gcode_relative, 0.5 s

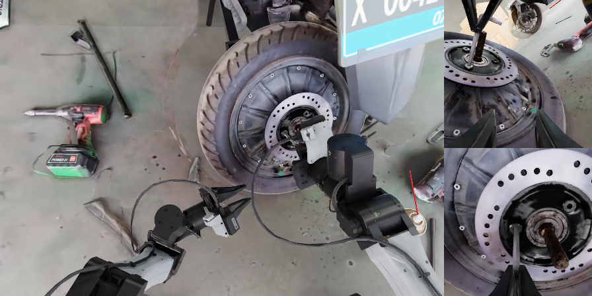R 332 -115 285, 80 26 -55, 37 -92 10, 5. L 259 5 193, 46 -89 6, -69 -39 -61, 32. Camera -5 52 892, 48 0 -87, 1 -100 0

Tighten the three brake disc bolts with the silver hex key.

T1 G91 G1 X0.5 Y0.7 Z-0.9 A31.1 B15.6 C-18.3 S0.0
T2 G91 G1 X0.0 Y0.0 Z0.0 A0.0 B0.0 C0.0 S32.1
